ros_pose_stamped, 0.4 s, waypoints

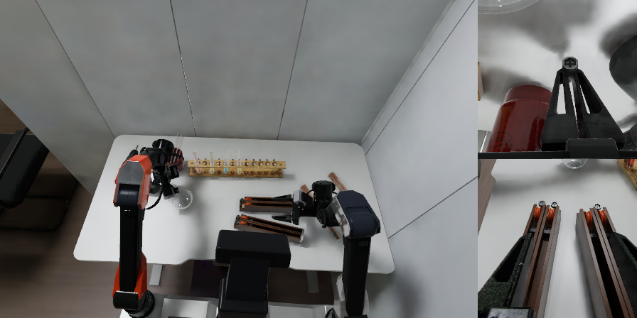R 329 -109 113, 4 97 -24, 100 -4 1, 64. L 449 334 34, 16 5 -99, -41 91 -2, 4. Camera -92 4 1042, 56 3 -83, 8 -100 1
right_pose: {position: {x: 0.3286, y: -0.1088, z: 0.1133}, orientation: {x: -0.566, y: -0.547, z: -0.448, w: 0.424}}
right_gripper: {position: 0.0644}
left_pose: {position: {x: 0.4490, y: 0.3341, z: 0.0341}, orientation: {x: -0.208, y: 0.974, z: 0.007, w: 0.086}}
left_gripper: {position: 0.0038}

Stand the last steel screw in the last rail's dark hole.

right_pose: {position: {x: 0.3285, y: -0.1087, z: 0.1133}, orientation: {x: -0.565, y: -0.547, z: -0.448, w: 0.425}}
right_gripper: {position: 0.0651}
left_pose: {position: {x: 0.4321, y: 0.2749, z: 0.0746}, orientation: {x: -0.358, y: 0.921, z: -0.142, w: 0.065}}
left_gripper: {position: 0.0000}
